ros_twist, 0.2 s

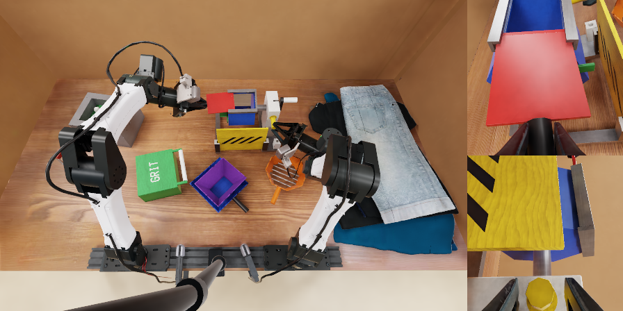R 403 -199 141, 56 83 0, 0 -1 100, 31. L 460 53 198, 19 -84 -51, -95 -3 -30, 18. Camera -48 -50 805, 46 0 -89, 0 -100 0

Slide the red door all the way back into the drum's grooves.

right_twist: {linear: {x: 0.000, y: 0.000, z: 0.000}, angular: {x: 0.00, y: 0.00, z: 0.00}}
right_gripper: {position: 0.032}
left_twist: {linear: {x: -0.019, y: -0.023, z: -0.002}, angular: {x: -0.06, y: 0.04, z: -0.13}}
left_gripper: {position: 0.000}
